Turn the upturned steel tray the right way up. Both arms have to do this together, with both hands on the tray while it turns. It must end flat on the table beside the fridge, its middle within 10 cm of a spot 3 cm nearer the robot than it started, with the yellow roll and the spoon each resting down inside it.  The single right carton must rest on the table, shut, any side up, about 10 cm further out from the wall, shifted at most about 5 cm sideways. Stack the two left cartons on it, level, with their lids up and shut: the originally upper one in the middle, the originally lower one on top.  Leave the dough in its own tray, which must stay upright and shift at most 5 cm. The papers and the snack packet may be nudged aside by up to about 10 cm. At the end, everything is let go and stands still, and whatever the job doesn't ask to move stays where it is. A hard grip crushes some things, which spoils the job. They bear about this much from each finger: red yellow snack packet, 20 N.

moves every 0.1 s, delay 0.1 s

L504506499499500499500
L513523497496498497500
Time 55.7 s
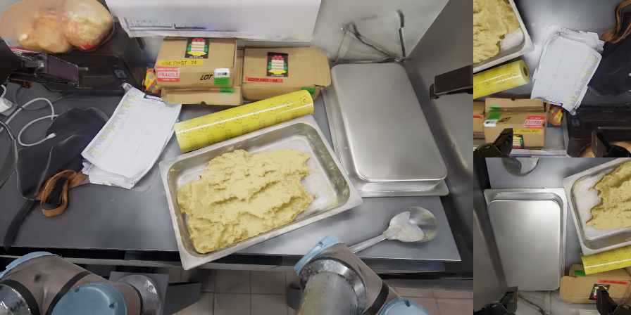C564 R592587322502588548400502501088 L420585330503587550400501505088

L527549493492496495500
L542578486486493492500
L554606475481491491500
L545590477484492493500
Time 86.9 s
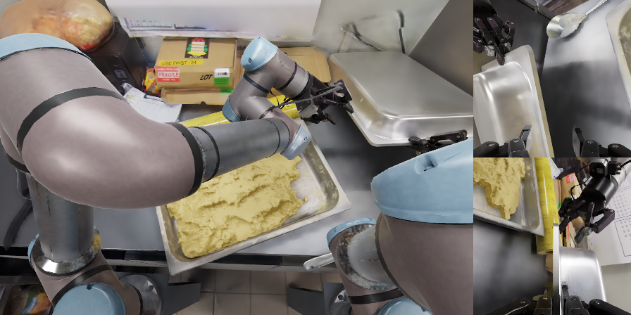C564 R607640329447543573498413550011 L573646353581558491442580484048

L505509511491474486491
L506510511492477487492
L505508508494483490495
L507508506496488493500
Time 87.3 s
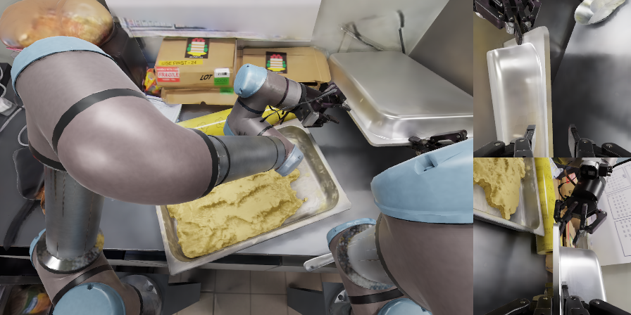C564 R607640329447543573498413550011 L574648356588548506457584467039

L508507504497493496500
L510507503498496498500
L508506502
L509505502
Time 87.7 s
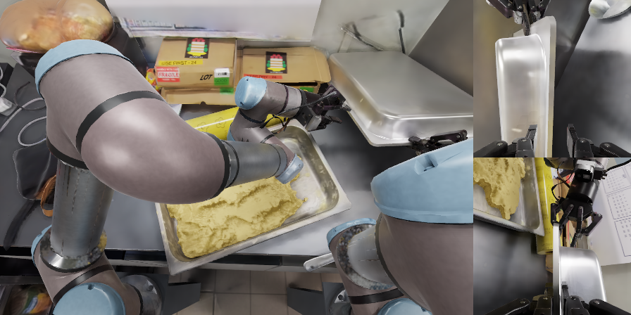C564 R607640329447543573498413550011 L576650357589544511463585462037

L509505502
L509505502
L509505502
L508504502
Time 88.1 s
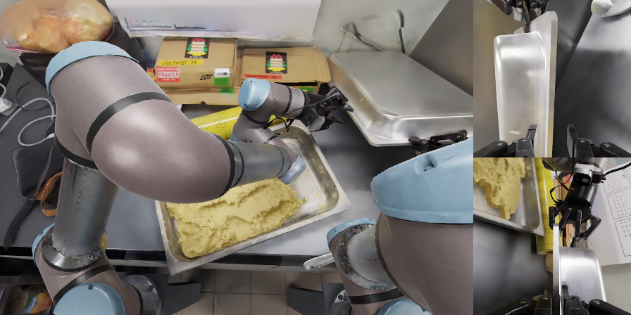C564 R607640329447543573498413550011 L578651358589544511464585461037

L507504502
L507503501
L506503501
L506503501
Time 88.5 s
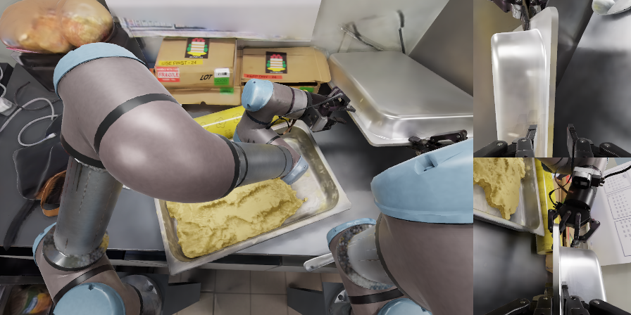C564 R607640329447543573498413550011 L580652358589544512464585461037

L505503501
L504503501
L503502501
L503502501
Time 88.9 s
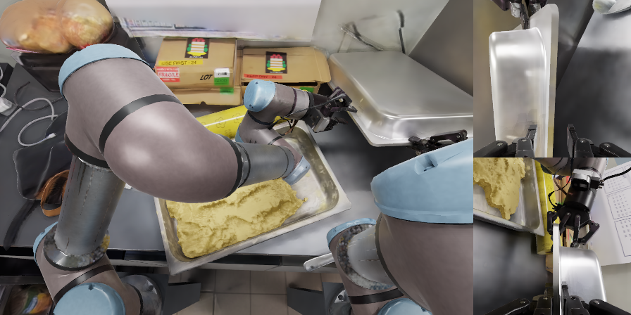C564 R607640329447543573498413550011 L581653358589544512464585461037

L503502501
L504502501
L504502501
L504502502
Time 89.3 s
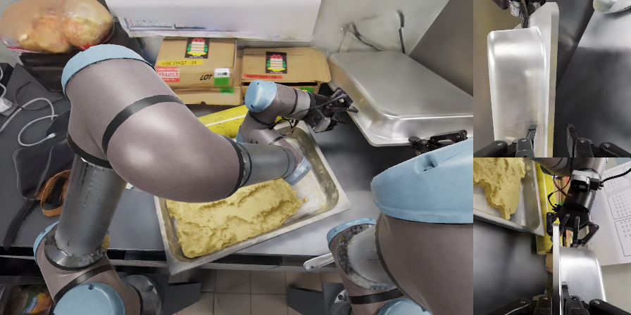C564 R607640329447543573498413550011 L582653358589544512464585461037

L504502502
L503502502
L503503501
L503503501
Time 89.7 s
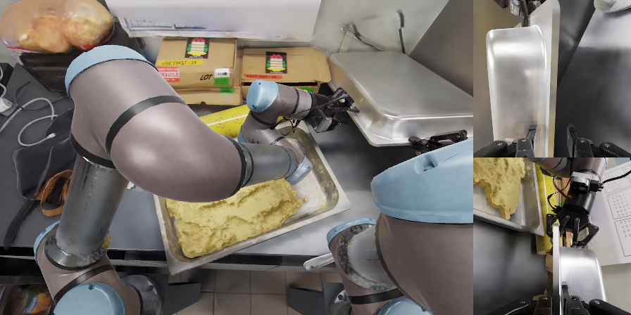C564 R607640329447543573498413550011 L583654358589543512464585461037

L502502501500499500463
L502501501500499500463
L501501501500499500463
hold
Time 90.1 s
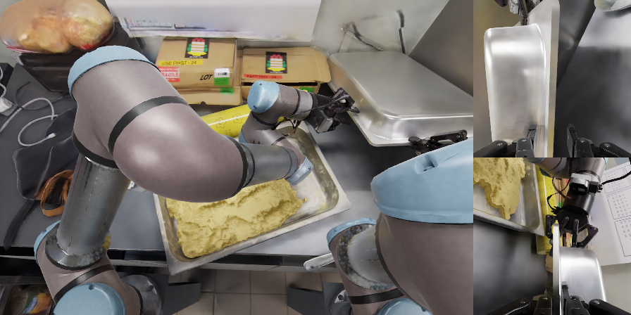C564 R607640329447543573498413550011 L583654358589543512464585461030

L500501500500500500477
R502498501 L499504499499500501487
R502498501 L499504499499500501487
R502498501 L499504499499500501487
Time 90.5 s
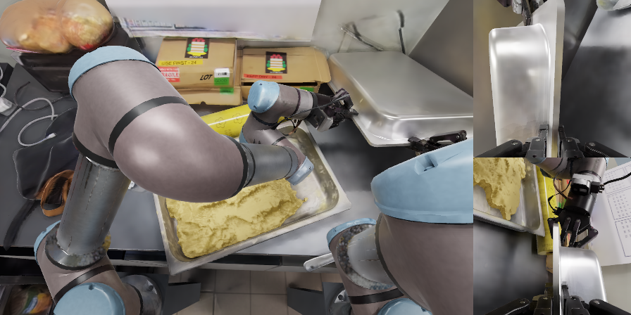C564 R607640329447543573498414550011 L584653359590543512465585462014

R502498501 L499504499
R502498501 L499504499
R502498501 L499504499
R502498501 L499504499
R502498501 L499504499
R502498501 L499504499
R502498501 L499504499
R502498501 L499504499
R502498501 L499504499
R502498501 L499504499
R502498501 L499504499
R502498501 L499504499
R502498501 L499504499
R502498501 L499504499
R502498501 L499504499
R502498501 L499504499
R502498501 L499504499
R499493498499501499490 L497500496498501501490
R497489496498502499490 L496496492497502500490
R495486494498502499490 L495494490496502500490
R494484492497503499490 L493491488496503500490
R493482491497503499490 L493490486495504500490
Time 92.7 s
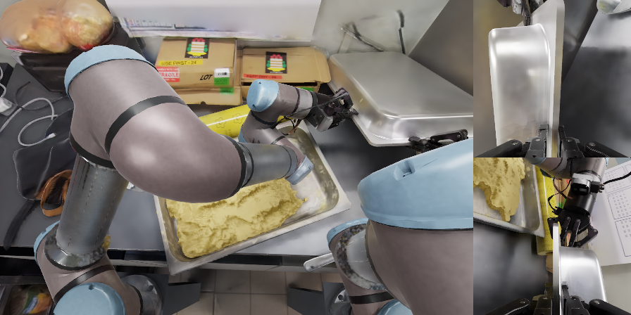C564 R606638328447544573499414551011 L583652358590543511465585461014

R493483492497503499490 L493490486495504500490
R492482493497503499490 L492489487495504500490
R492481494496503499490 L492488488494504499490
R492482495496503499490 L492489490494504499490
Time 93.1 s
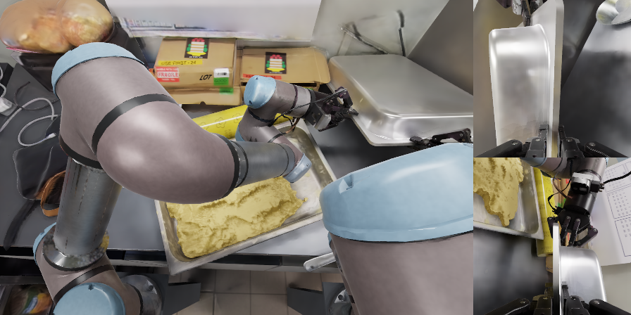C564 R604635326449547572499416554011 L581649356590542508464584459014

R492480496496504499490 L492488491494505499490
R491480496496504499490 L492487491494505499490
R492481497496504499490 L493488492494505500490
R492480497496504499490 L493487492494505500490
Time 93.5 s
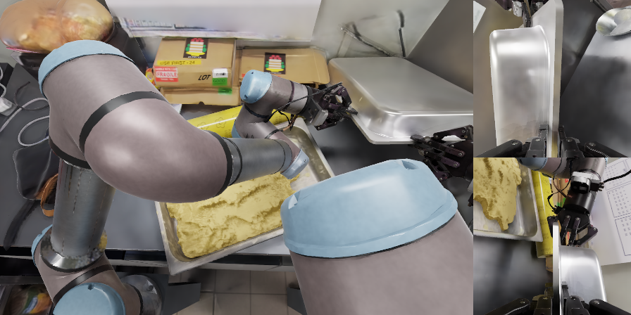C564 R602631325451549572500418557011 L580646354591542504464583457014

R491479497496504500490 L492486493494505499490
R492480498496503500490 L493487493494504499490
R491480498496504500490 L492486493494504499490
R491479498496504499490 L492485494494504499490
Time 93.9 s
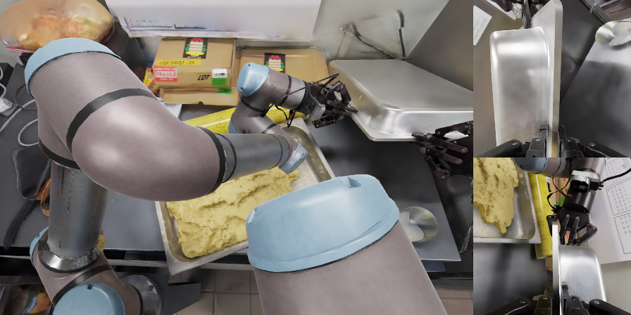C564 R600626324454552572502420560011 L578643353591541498463581454014

R492480498496504499490 L493486494494504499490
R492479498496504499490 L493485494494505499490
R491479498496504499490 L493485494494505499490
R492480498496504499490 L493486495494505499490
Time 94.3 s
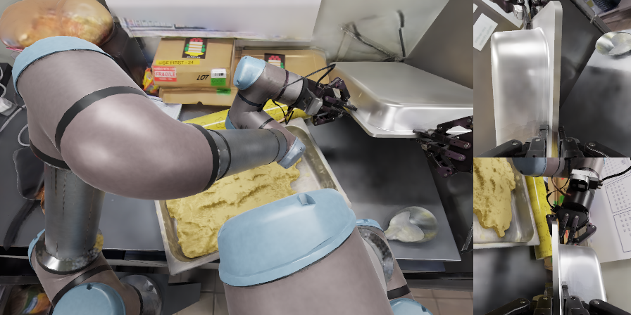C564 R597622323456555571504422563011 L576639352591540494462579452014

R491480498496504500490 L493485494494505499490
R491479497496505500490 L493484494494505499490
R492480497496504500490 L493484494494504499490
R492479496496505500490 L493483494494504499490
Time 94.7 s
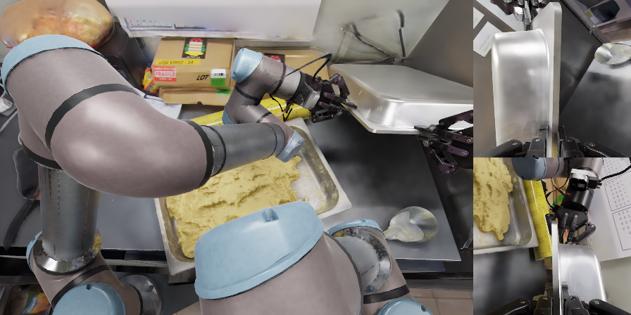C564 R595617323459557571506424565011 L574636351591539488461577450014

R493479496496505499490 L493482493494504498490
R493481496496505499490 L494483493494504498490
R494480494496506499490 L495481492494504498490
R495480492496506500490 L495479491494504498490
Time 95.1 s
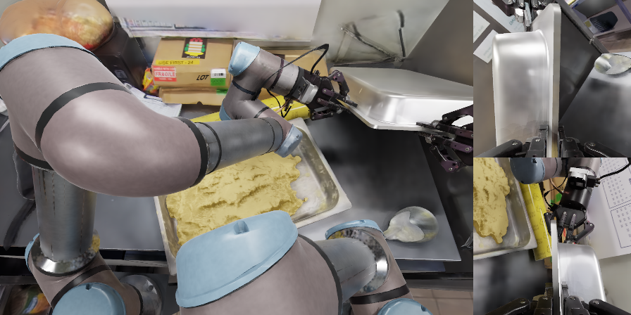C564 R593613322462560570509427567011 L573632350591537484460575447014

R496482492496506500490 L496480492495504498490
R498481493497507501490 L498478494496504498490
R499481494497508502490 L498476497496504498490
R499483496498508502490 L499477499497504499490
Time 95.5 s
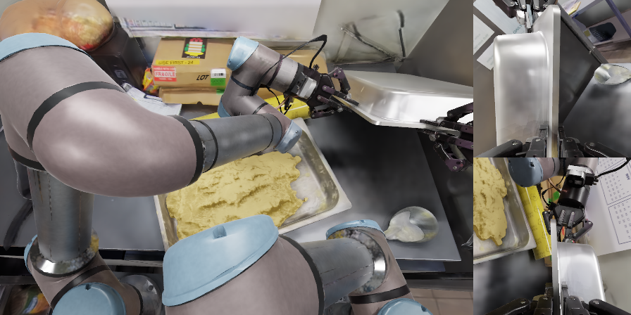C564 R592608321465562570513429569011 L572629348591535479459573445013

R500482498498508503490 L500475501497504499490
R500482500498509503490 L500475503498504500490
R501484501498508503490 L501476504498503500490
R501483501498508503490 L501476505499503500490
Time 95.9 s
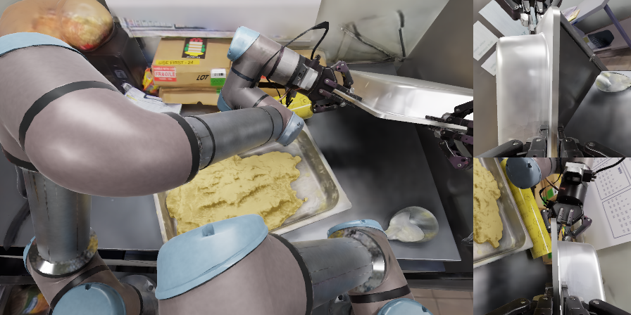C564 R592604320468562572519430569011 L572624348591534475458571444012

R502483502498509503490 L502475506499503500490
R501485502499508503490 L502476506499503500490
R502484501499509503490 L502475506499504500490
R502484501499510503490 L503475505499504500490
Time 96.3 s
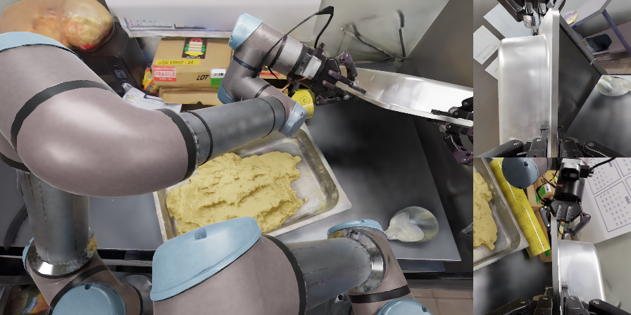C564 R592600320471562573526432569011 L573619350590534473456570444012

R502485500499509503490 L503476504499504500490
R503485499498510503490 L503475503499504500490
R503484498498511503490 L504474502498505500490
R503486497498511502490 L504476501498505500490
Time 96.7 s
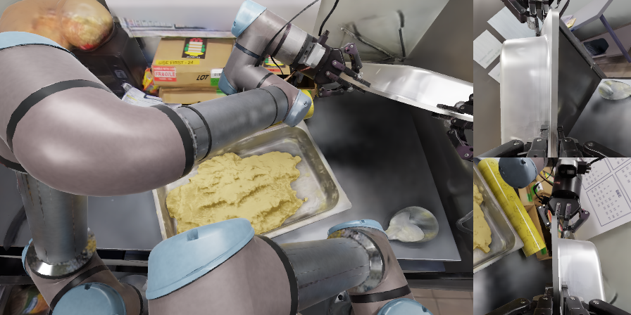C564 R593597321475562574533434567011 L574615351589535469454569445011

R503485496497512502490 L504475500498505500490
R504485495497512502490 L505474499498505500490
R504486495496511502490 L504475499499504500490
R505486494496511502490 L505475499499504500490
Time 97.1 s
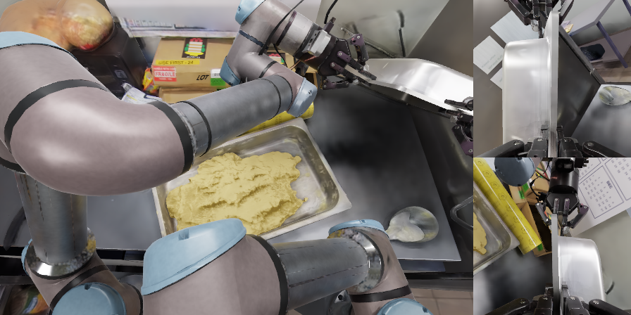C564 R593593320481563575541436565011 L575610351587535465451568445010

R506485494496512502490 L506474498499504500490
R506486494496511501490 L506476498499504500490
R507486494495512501490 L507476498498504500491
R507486495495512501490 L508476498498504500491
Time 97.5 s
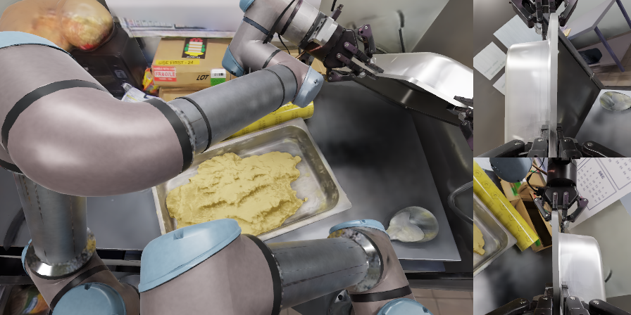C564 R594590319486565574548439563011 L577605351586535462449567446010

R507487495495511501490 L507477499498503500491
R507487497496510502490 L509478501499502499514
R507488499496509502490 L511479503499501499505
R507490500497508502490 L511482503499500498505
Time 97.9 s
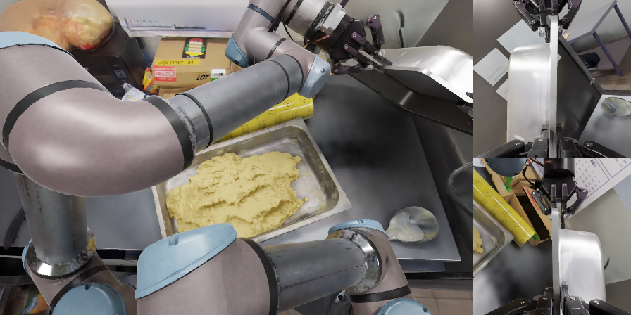C564 R596587318492568573555442560011 L579600351585534459448566447009

R508490501497507503490 L513482505499499498512
R508490502497507503490 L514484507500497497505
R507491502498506503490 L513486507500497497505
R508491503498506504490 L514486508500496497511
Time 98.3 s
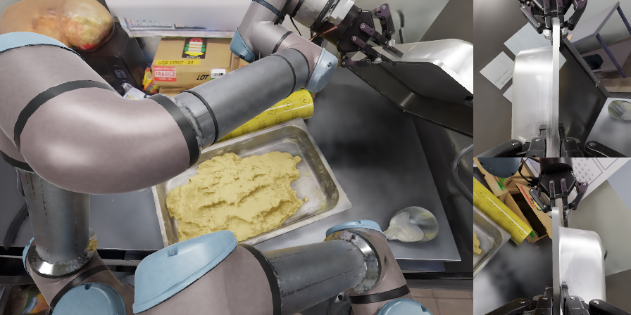C564 R598585318495570572560445558011 L582595352586532460449567446017

R509491504499506504490 L515486508500496496505
R509491504499505504490 L514488508500496496500
R510491505499505505490 L516487508500496496505
R510491505499506505490 L516488508500495495500
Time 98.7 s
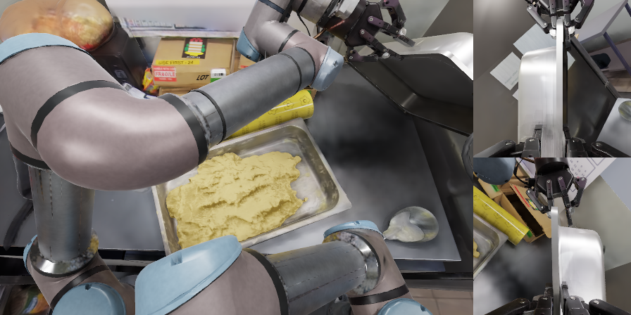C564 R600583319496570571564447556011 L585592354588530463453569444024

R510491504499505505490 L516489508500495496500
R510491504499505505490 L517488508500495495500
R511491505499505505490 L517488508500495495500
R510492504499505504490 L516489507500495496500
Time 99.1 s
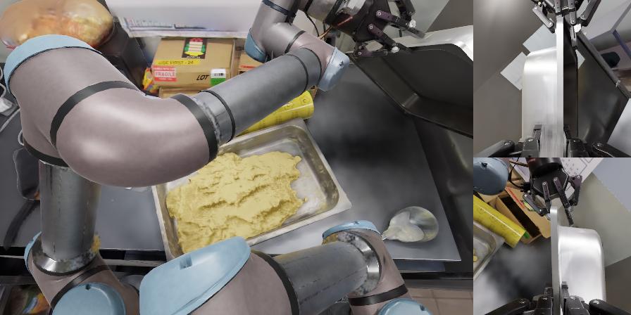C564 R602581320496570571569450553011 L588589356590527466457570443026

R510492505499505504490 L517489507500495496500
R511492504499506505490 L518489508500495496500
R510492504499505504490 L516490507500495496500
R511492504499505505490 L517490507500495495500
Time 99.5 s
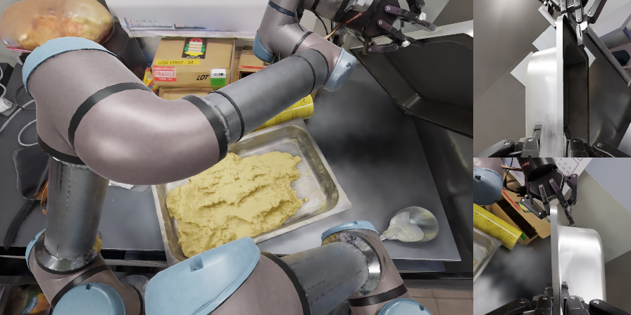C564 R604579322496571571573454550012 L593586358593523470463572441026

R511492504499505505490 L518490507500495495500
R511493504499505505490 L517490507500495495500
R511493504499505505490 L518490507500495495506
R511493503499505505490 L519490507500495495506
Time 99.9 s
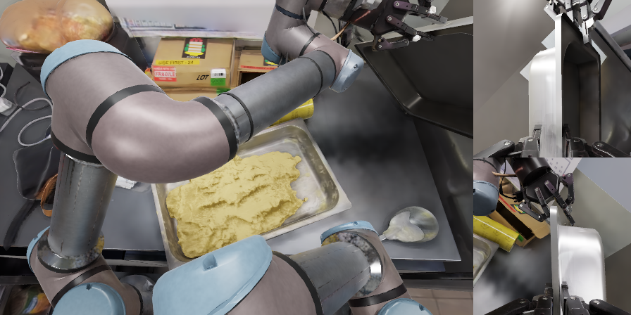C564 R607577323496571570577458547012 L597584359595519474468573440026

R511494503499505504490 L518491506500495496506
R511494503499505504490 L518491506500495496506
R511494503499505504490 L518491506500495496500
R511494503499505504490 L518491506500495496500
